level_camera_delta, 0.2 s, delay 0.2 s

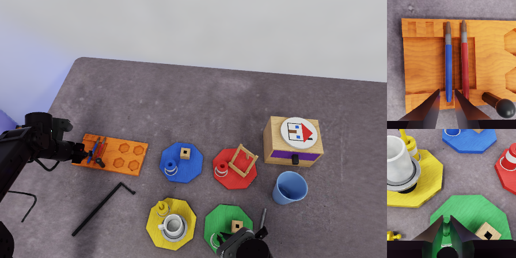R 67 684 85, -43 70 57, 80 0 61, 8. L -365 733 339, 23 93 30, 96 -17 -21, 16. Camera 782, -1 86 51, 100 1 0

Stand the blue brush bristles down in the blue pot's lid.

R500500500500500500492 L510529512501500499499
